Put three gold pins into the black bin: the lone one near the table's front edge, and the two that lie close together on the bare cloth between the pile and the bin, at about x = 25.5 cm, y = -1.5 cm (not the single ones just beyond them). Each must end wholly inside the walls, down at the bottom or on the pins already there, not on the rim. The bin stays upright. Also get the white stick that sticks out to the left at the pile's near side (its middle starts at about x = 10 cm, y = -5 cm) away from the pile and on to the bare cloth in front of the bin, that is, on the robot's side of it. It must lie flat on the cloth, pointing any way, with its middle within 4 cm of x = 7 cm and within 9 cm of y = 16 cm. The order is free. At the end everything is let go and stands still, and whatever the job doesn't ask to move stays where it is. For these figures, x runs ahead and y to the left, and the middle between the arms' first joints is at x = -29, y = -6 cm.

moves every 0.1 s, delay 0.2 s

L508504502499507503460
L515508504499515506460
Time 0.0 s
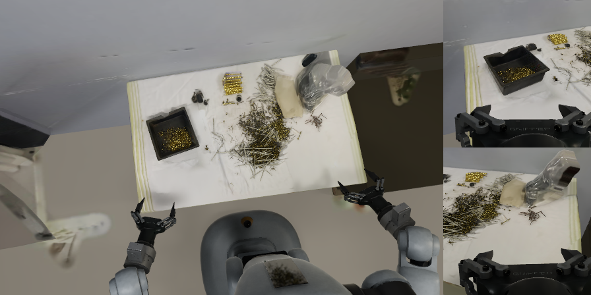C581 R612772270467562571591501541102e628725127 L447767248513559580599499485102e462717102

L518511504498518506460
L517513503497518506460e454483513
L517511503498518506460e453483516
L517512502498517506471
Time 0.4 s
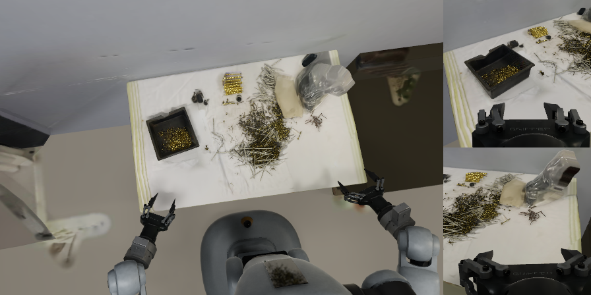C581 R612772270467562571591501541102e628725127 L453770250524562575594506465055e451714105

L517512503497517507487
L518511504498518507500
L518510505499518506500
L517511504498517506500
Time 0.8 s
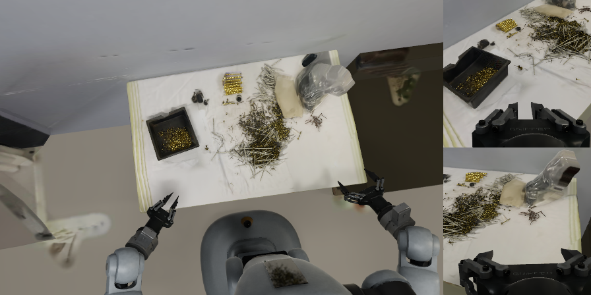C581 R612772270467562571591501541102e628725127 L461774251536567565580514442021e433709113

L517511505498517507500e462488536
L517510505498518507500e463486540
L516511504498518507500
L516511504498518506500
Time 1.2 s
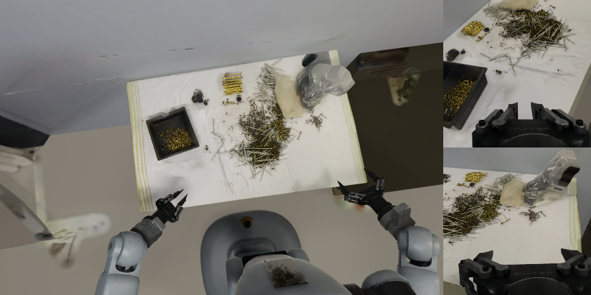C581 R612772270467562571591501541102e628725127 L469778253544572553561519423021e418705126

L517511504498518506500
L516511505498517507500
L516510505498517507500
L514509504498516506500
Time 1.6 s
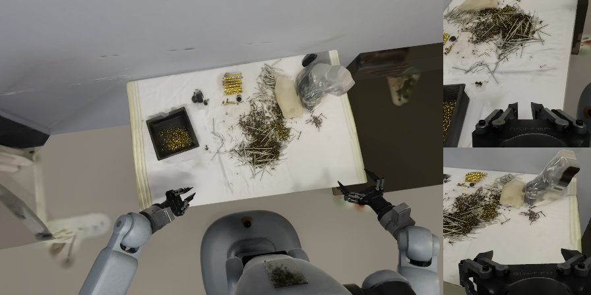C581 R612772270467562571591501541102e628725127 L476782255550578539537521410021e406698145

L506507503499510505500
L509509502499511505500e507542509
L516509505499515506500e513560514
L520508508498517505500
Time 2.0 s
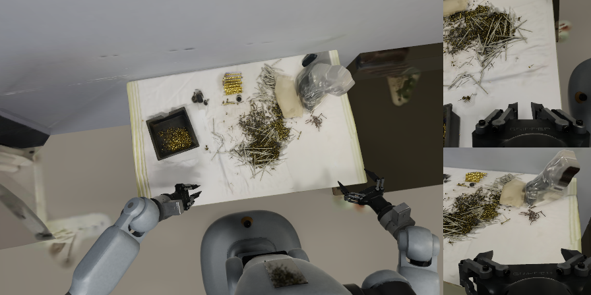C581 R612772270467562571591501541102e628725127 L481786256550583527516521404021e400694164

L519508508498517506500
L518509508499517506500
L519508507499517506500
L517509507498517506500
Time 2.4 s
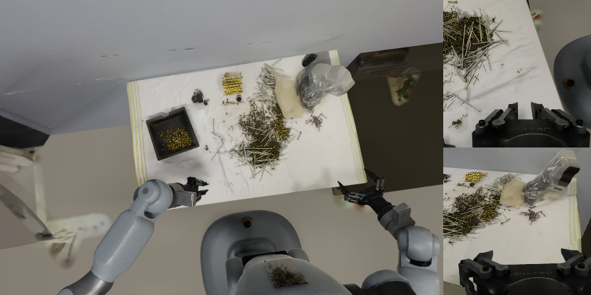C581 R612772270467562571591501541102e628725127 L489789258546588512489519402021e406715173

L518509506498517506500
L517510506498517506500e512507545
L518510506498518506500e512501547
L515511506498518507500
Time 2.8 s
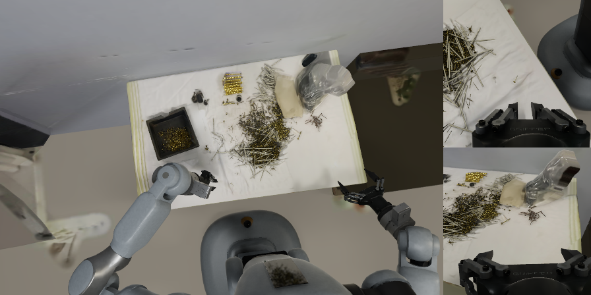C581 R612772270467562571591501541102e628725127 L496793260540592499463515408021e413725189

L517511505498517507500
L510507503499509504500e507494528
L508507503499508503500e504487526
L504509504499510505500
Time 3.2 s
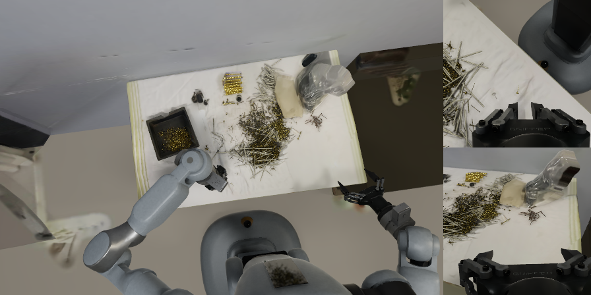C581 R612772270467562571591501541102e628725127 L504797262530595488441509420021e420727206

L509508503499511505500
L504505502499506503500e504489520
L503505502500505502500e500484518
L499506504500505503500
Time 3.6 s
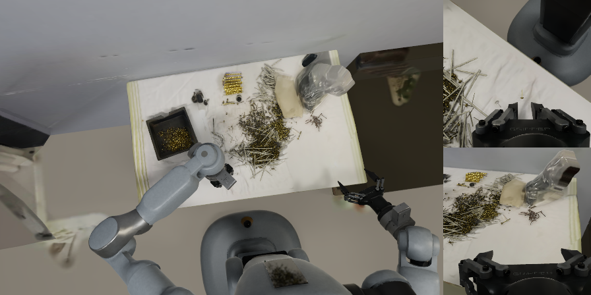C581 R612772270467562571591501541102e628725127 L507800262524596483431504428021e423725215

L502506501499505502500
L501505502499505502500e503488516
L501506502500505503500e502483518
L501505503500505503500
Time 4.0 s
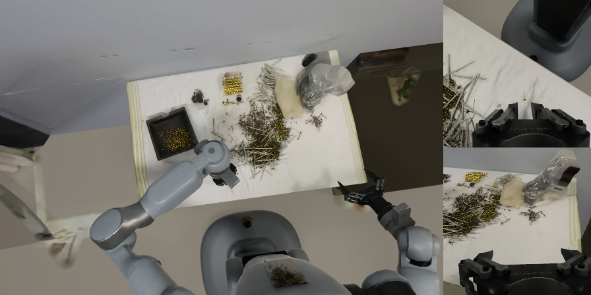C581 R612772270467562571591501541102e628725127 L508802263520596481425502433021e424722221

L502505500500504502500
L500503501e500490508
Le498490506
L497500502
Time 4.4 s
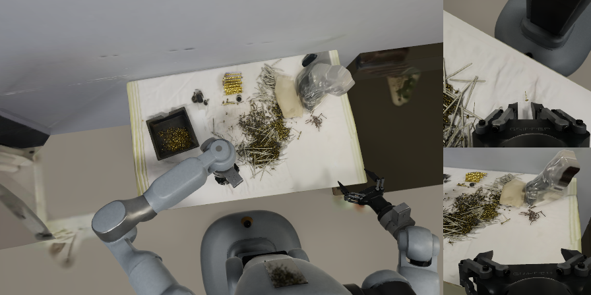C581 R612772270467562571591501541102e628725127 L509803263516597480421500438021e426718226

L498501501
hold
hold
L500503498
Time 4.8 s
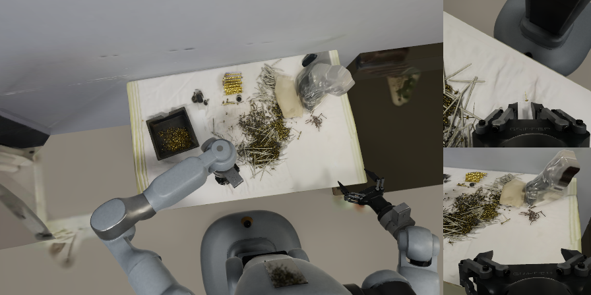C581 R612772270467562571591501541102e628725127 L509804263515597480421500438021e425716228

L501505496
L501505493e497488505
L501504494e497483508
L498503499
L499505499
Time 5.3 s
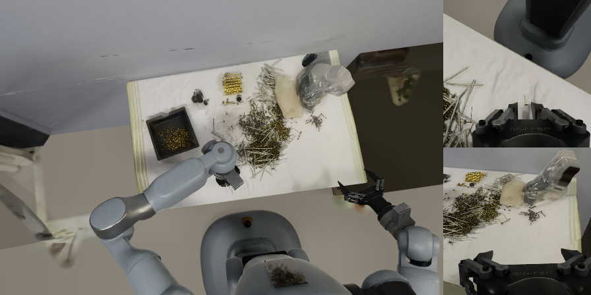C581 R612772270467562571591501541102e628725127 L510805262516597480421500438021e425714229

L500506500
L500506500e500487508
L500503499e500487508
L497503499
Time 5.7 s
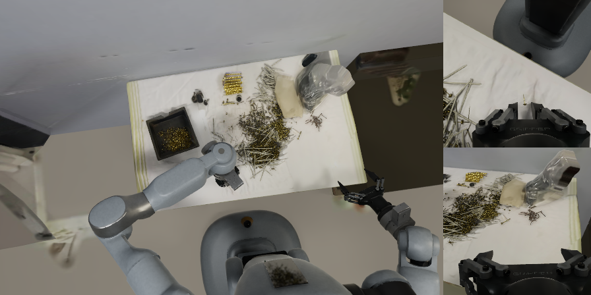C581 R612772270467562571591501541102e628725127 L510807262516597480421500438021e425712230

L498503499
L498503499
L498503499
L498503499
L498503499
L498503499
L498503499
L498503499
L498503499
L498503499
L498503499
L498503499499500500480
L498503499499500500480
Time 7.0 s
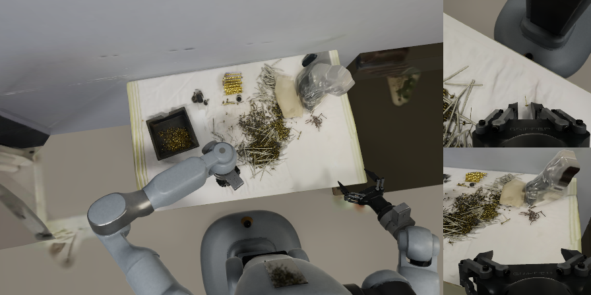C581 R612772270467562571591501541102e628725127 L510807262516597480421500438020e425709232

L498503499500500501488
L498502498e500489506
L499500498e500486507
L498498498
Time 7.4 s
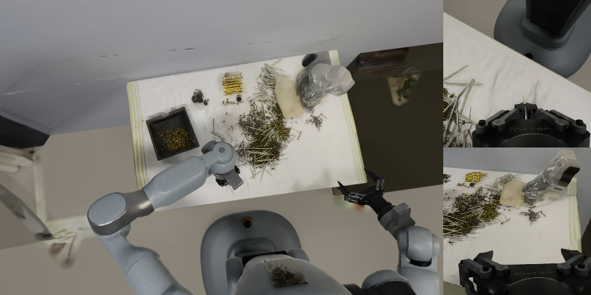C581 R612772270467562571591501541102e628725127 L510807262516597480421500438004e425708232

L498492499
L498486501
L495478505e495480503
L493472507e493475503
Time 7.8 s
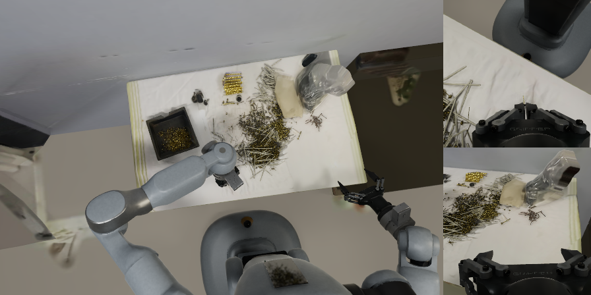C581 R612772270467562571591501541102e628725127 L509805261515597480421499438004e424704233

L494482507
L498495501
L500500497
L500500498
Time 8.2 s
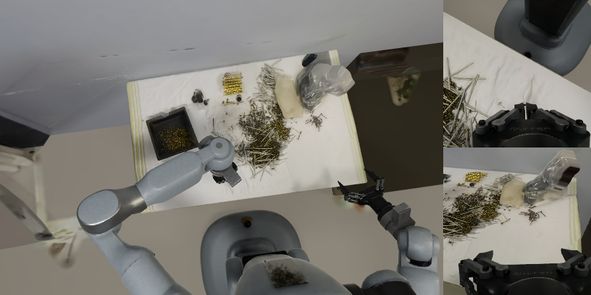C581 R612772270467562571591501541102e628725127 L507798264515597480421500438004e422698234

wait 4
L489497507499494500496
L479494516500488500496
L472492525501484501496
L476491525501484501496
L476491526501485501496e491485493
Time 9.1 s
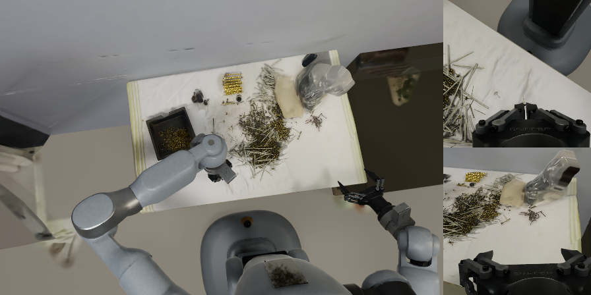C581 R612772270467562571591501541102e628725127 L502796267517597481428499430004e420697231

L474491525501485500496e491485493
L472492525501485501496
L473493524501485501496
L475491525501485501496
